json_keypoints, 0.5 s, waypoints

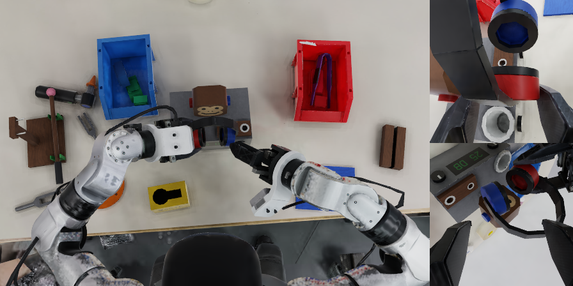R 270 -64 207, 52 59 -62, -1 72 69, 61. L 310 33 152, 29 -74 -61, -94 -11 -31, 46. Camera 89 -1 922, 26 0 -97, -2 -100 0
{"right": {"points": [206.8, -135.1, 280.8, 269.8, -93.7, 179.1, 269.3, -35.1, 234.8]}, "left": {"points": [275.7, 121.4, 225.1, 279.1, 29.1, 141.7, 341.2, 36.2, 162.4]}}

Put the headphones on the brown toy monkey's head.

{"right": {"points": [243.2, -163.0, 278.2, 265.3, -97.0, 172.3, 315.5, -70.5, 230.5]}, "left": {"points": [276.6, 121.7, 229.2, 290.0, 30.2, 148.6, 337.8, 36.5, 165.7]}}
